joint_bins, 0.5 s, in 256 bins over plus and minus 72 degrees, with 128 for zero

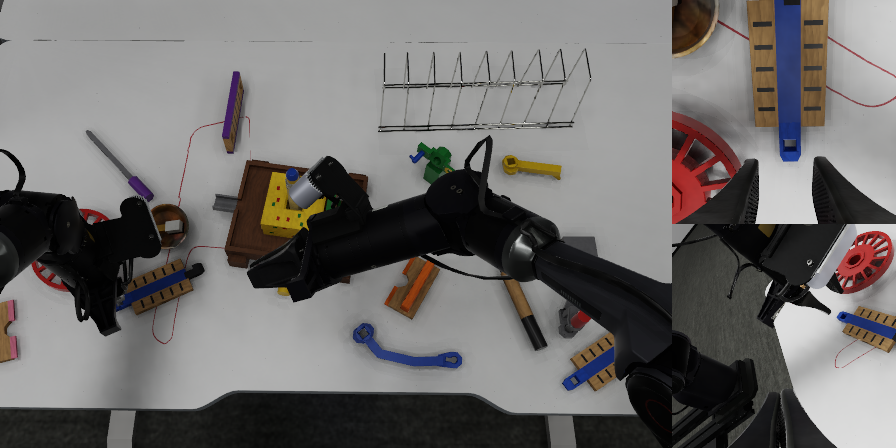R joints 32 103 -62 81 53 -68, 231 77 207, -13 89 -43, 71 -22 -67, 0. L joints -5 92 -44 1 43 60, 260 292 66, 4 1 -100, -91 -42 -4, 28. Camera -7 -10 853, 42 1 -91, 2 -100 -1

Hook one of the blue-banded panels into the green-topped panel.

128 128 128 128 128 128 0 129 130 128 128 128 128 70
